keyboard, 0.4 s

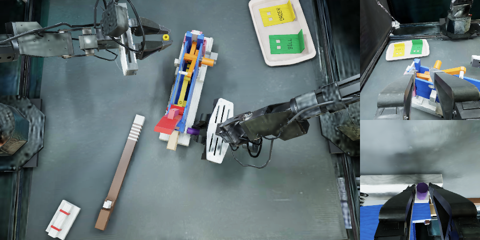R 33 839 178, -47 87 12, -24 1 -97, 14. L -33 663 354, 96 22 19, 18 7 -98, 15. Camera 874, -1 97 24, 100 1 0

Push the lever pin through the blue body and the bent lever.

R> a1 r2 s1 z22 L> a18 f10 s1 i2 e4 j1 z9
